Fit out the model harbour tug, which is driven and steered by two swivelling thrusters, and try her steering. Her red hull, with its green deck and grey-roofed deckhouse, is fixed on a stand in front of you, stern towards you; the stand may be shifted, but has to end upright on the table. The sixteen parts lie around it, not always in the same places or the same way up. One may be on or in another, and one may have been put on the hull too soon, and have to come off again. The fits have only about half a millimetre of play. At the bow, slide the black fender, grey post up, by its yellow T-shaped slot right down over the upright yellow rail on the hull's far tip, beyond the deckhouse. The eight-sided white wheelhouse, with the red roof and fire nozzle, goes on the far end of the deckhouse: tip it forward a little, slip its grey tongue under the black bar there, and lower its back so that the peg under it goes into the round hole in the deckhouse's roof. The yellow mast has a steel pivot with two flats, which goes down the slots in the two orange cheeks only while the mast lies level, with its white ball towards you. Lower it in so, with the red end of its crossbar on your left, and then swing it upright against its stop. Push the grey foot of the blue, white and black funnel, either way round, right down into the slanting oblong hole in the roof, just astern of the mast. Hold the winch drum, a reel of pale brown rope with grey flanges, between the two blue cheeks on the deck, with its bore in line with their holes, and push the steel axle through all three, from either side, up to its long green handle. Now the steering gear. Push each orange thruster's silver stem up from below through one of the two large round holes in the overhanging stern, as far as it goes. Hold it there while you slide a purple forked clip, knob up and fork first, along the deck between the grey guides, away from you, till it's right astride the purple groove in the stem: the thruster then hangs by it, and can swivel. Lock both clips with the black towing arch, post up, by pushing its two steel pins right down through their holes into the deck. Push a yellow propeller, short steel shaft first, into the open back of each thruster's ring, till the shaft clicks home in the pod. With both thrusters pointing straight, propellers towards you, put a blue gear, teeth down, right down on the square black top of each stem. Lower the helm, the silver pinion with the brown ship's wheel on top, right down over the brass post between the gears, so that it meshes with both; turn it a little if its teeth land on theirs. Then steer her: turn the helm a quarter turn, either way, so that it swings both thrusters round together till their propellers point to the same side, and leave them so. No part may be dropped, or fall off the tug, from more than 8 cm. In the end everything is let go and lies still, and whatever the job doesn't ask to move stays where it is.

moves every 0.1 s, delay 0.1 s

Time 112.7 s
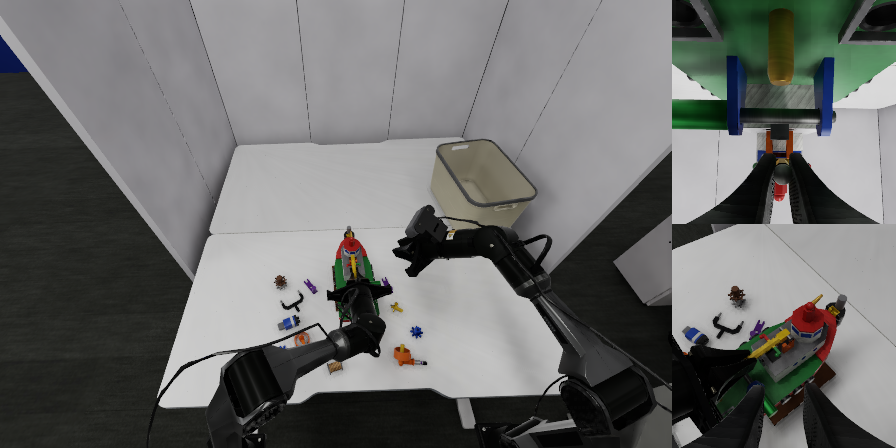C550 R538647357434561543559506581024 L515688359493554584401506488010

L502511498497501500491
L503511497497501500491
L502502497498501499491
L501493497500501498491
L501494497
L502495496499501497491
L502496497499501497491
L501497497
L501497497
L501497497
L501496497
L501496497
L501497498
L501497499
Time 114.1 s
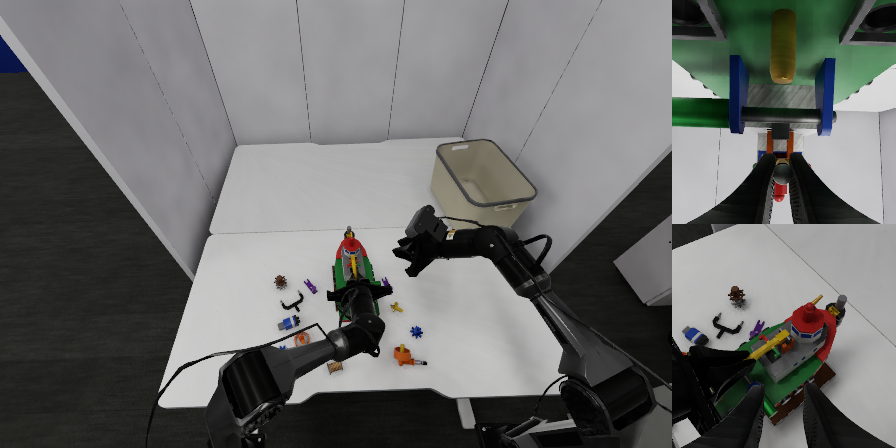C550 R538647357434561543559506581024 L515687358494555583401507488010

L501498499
L501498500
hold
L499497500
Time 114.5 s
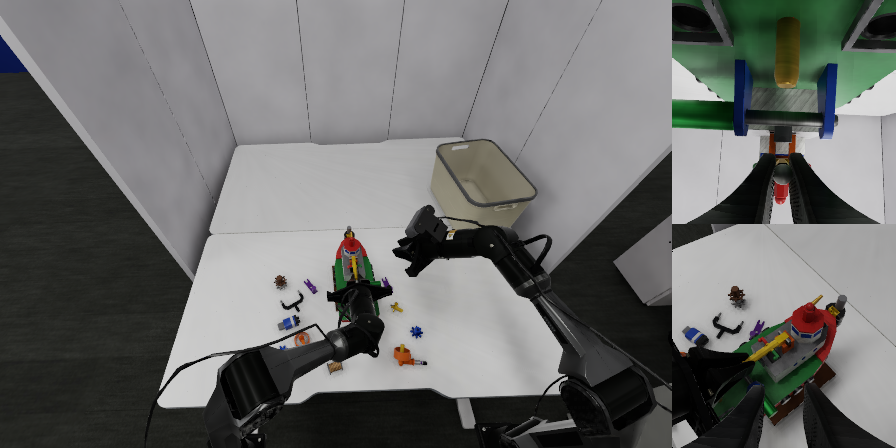C550 R538647357434561543559506581024 L516688358496556583401508489010

L499496501
L500496501
L500496501
L499496501
L500496501
L500497501
L500496501
L500497501
L500497501
L499497501
L500498501
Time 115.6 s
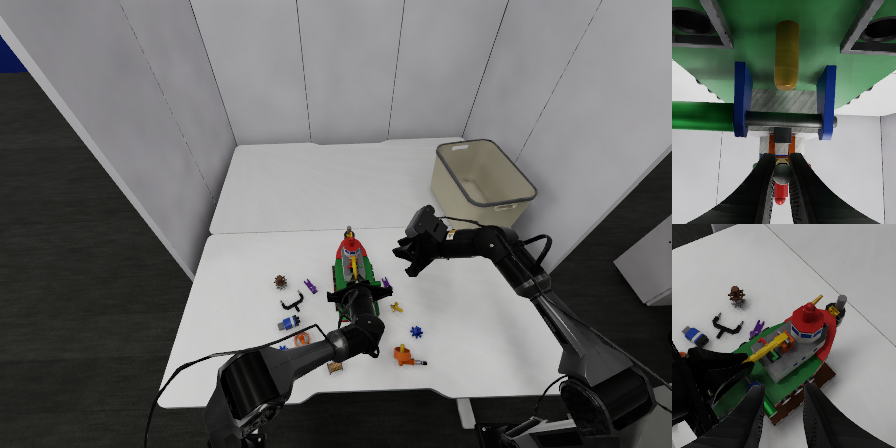C550 R538647357434561543559506581024 L516688357495556583401508489010

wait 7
L500504499499500501491
L500507498
L500509498498500502491
L502509498
L503508499499501501491
L504507499
L505508499
L505508499
L504508499
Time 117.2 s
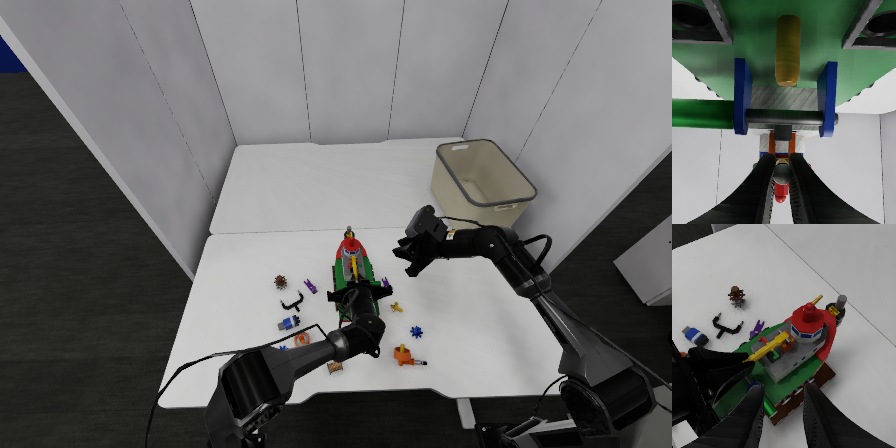C550 R538647357434561543559506581024 L516688358495556583401508489010

L502507499
L501507498
L500507498499500501491
L500508498
L500508498
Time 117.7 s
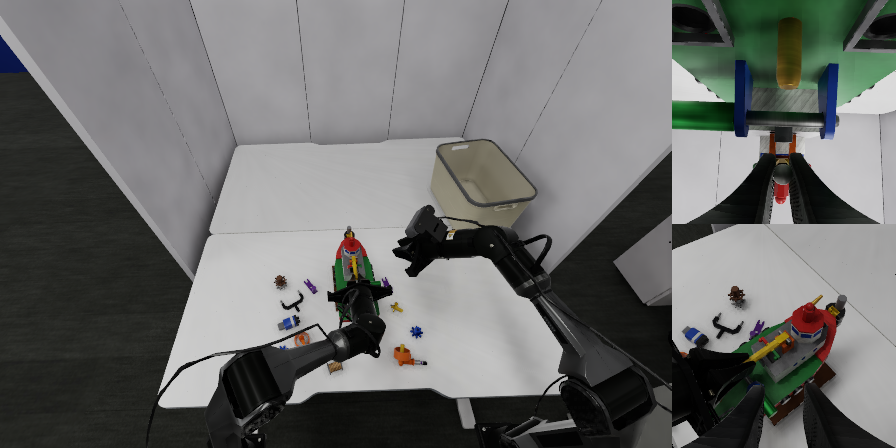C550 R538647357434561543559506581024 L516688358495555583401508488010

L500508498
L500508498
L500508498
L500507498
L500506498
L500505499
L500503499
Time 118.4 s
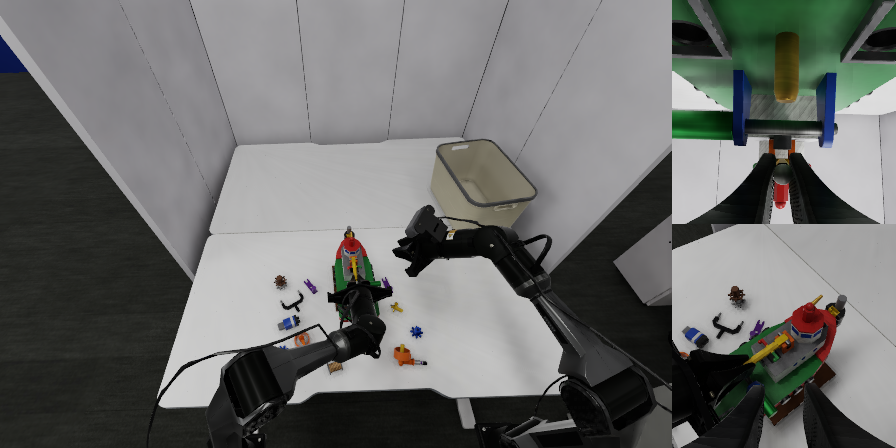C550 R538647357434561543559506581024 L516689358494556583401507488010

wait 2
L500502500498500500491
L500503501497500501491
L500504501497500501491
L501506501
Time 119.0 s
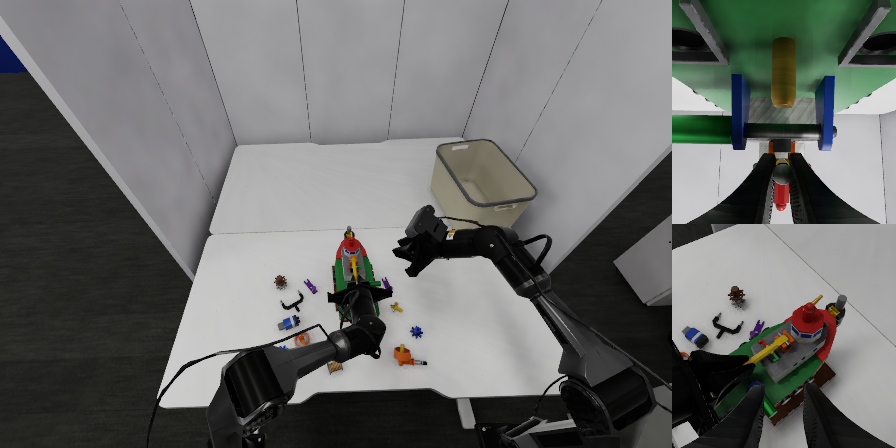C550 R538647357434561543559506581024 L515690358494556583401505489010

L501506501
L500506501498500500491
L500503500
L500503501
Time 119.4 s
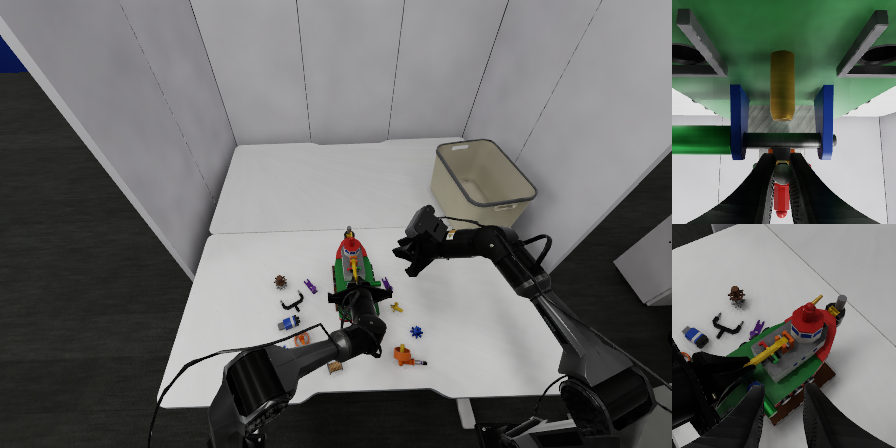C550 R538647357434561543559506581024 L515691357493557582401504489010

L501503501
L500503501
L500503501
L501502500
L502502500
L502502500
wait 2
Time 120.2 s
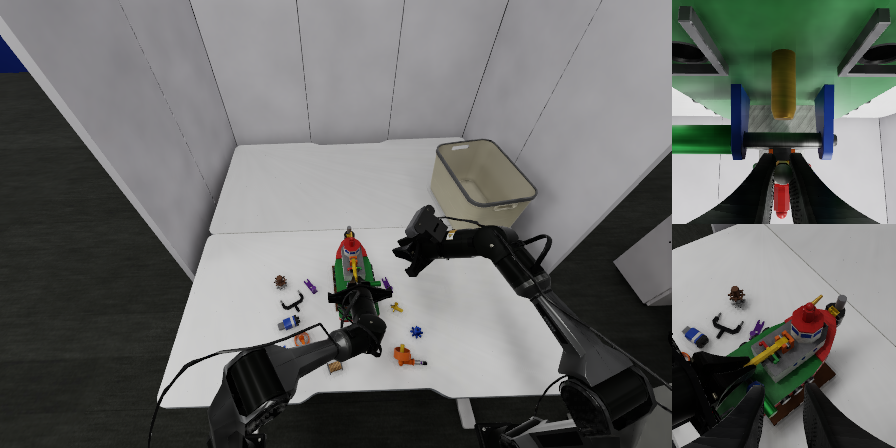C550 R538647357434561543559506581024 L515691358493557582401505489010

L501500500498500499508
L501499500497500498500
L501499500494501498500
L501499500491501498500
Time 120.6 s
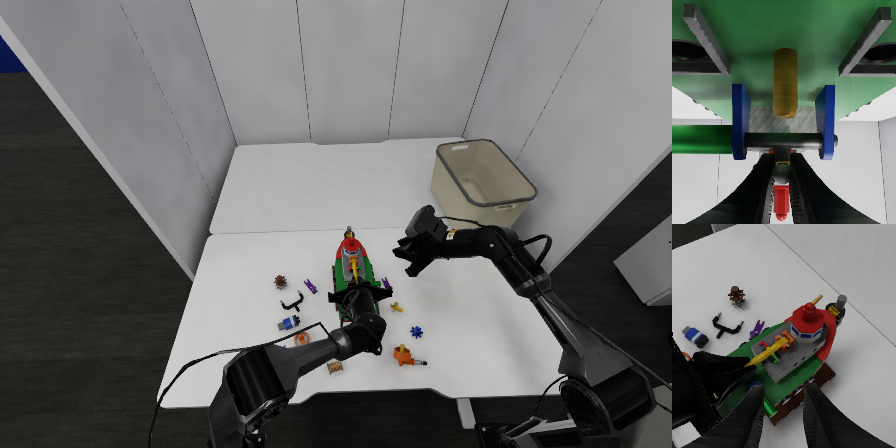C550 R538647357434561543559506581024 L516691358493559580401505488010

L501497499487501498500
L501494499484501498500
L501491499481501498500
L501488499480501497500
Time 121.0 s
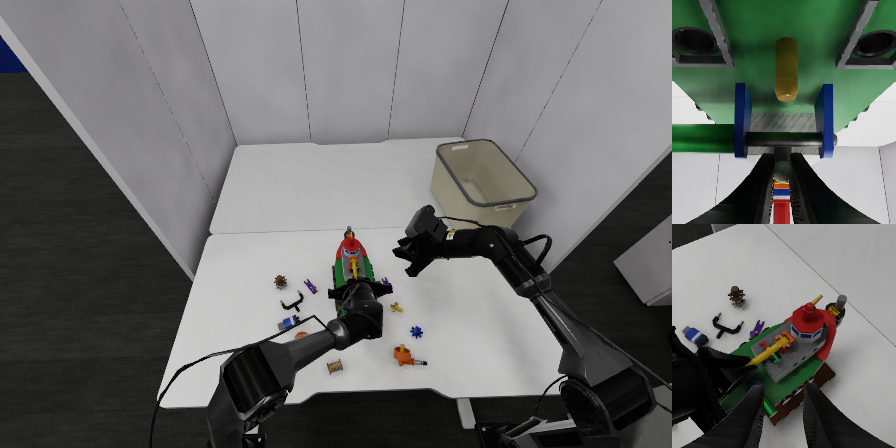C550 R538647357434561543559506581024 L516691357494571570401505487010

L500484501485501498500
L499482502491501500500
L499477507501500501500
L499470511509500501500
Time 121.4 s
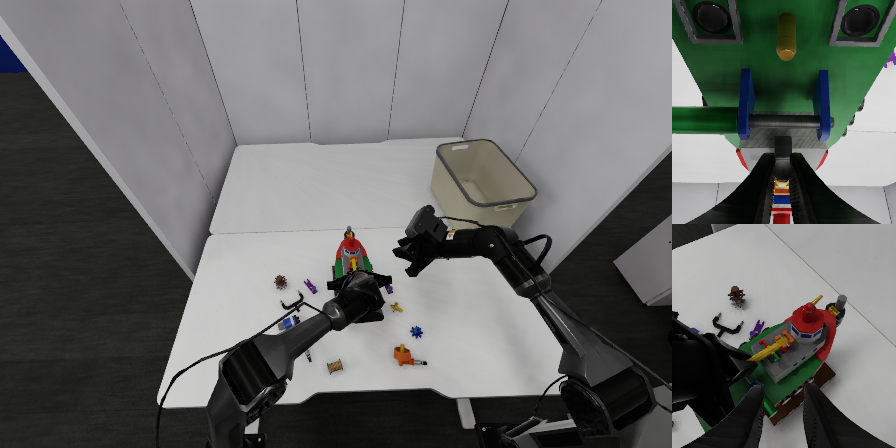C550 R538647357434561543559506581024 L516688357496582557401504487010

L498464519515500500500
L497457526519500500500
L497454534522501500500
L496454540524501500500
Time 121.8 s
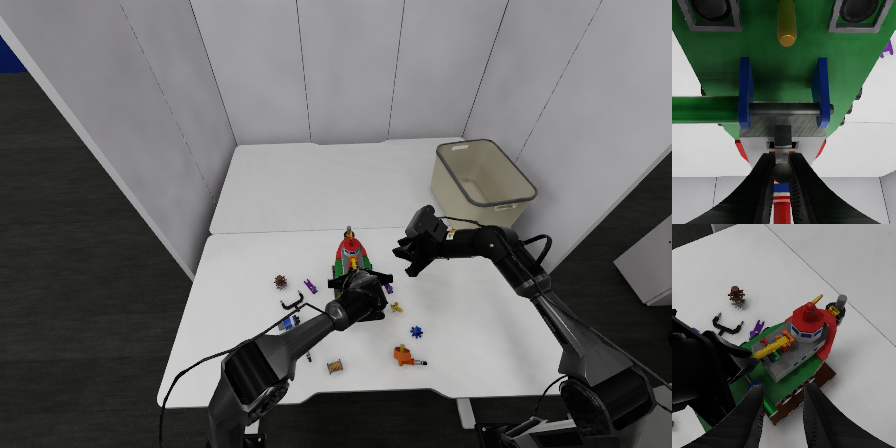C550 R538647357434561543559506581024 L516686358494579560401503486010

L496458537521501500500
L496466535519501499500
L496476530515501499500
L497482525513500500500
